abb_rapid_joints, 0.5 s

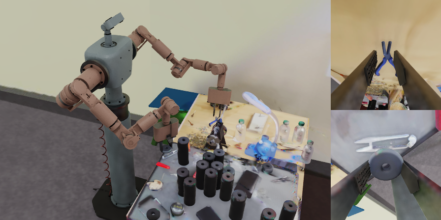R joints -49 93 47 -84 28 115 89, 379 -115 34, 0 0 -100, -64 -77 0, 55. L joints -139 -87 119 -54 -35 93 -115, 587 316 37, 1 -21 -98, 100 5 0, 31. Camera 869 -1475 1293, -28 78 -56, 94 34 0
T_ROB_R: MoveAbsJ [-48.5,93.1,47.0,-83.7,27.8,115.1,88.5], vmax, fine, tool0;
T_ROB_R: g_MoveTo 55.1;
T_ROB_L: MoveAbsJ [-139.1,-86.9,119.4,-54.1,-35.0,92.5,-115.2], vmax, fine, tool0;
T_ROB_L: g_MoveTo 30.8;

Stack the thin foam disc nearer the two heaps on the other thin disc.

T_ROB_R: MoveAbsJ [-49.8,74.9,54.8,-99.4,39.1,122.0,84.2], vmax, fine, tool0;
T_ROB_R: g_MoveTo 30.1;
T_ROB_L: MoveAbsJ [-132.7,-85.5,118.4,-85.7,-36.8,113.0,-131.0], vmax, fine, tool0;
T_ROB_L: g_MoveTo 29.2;
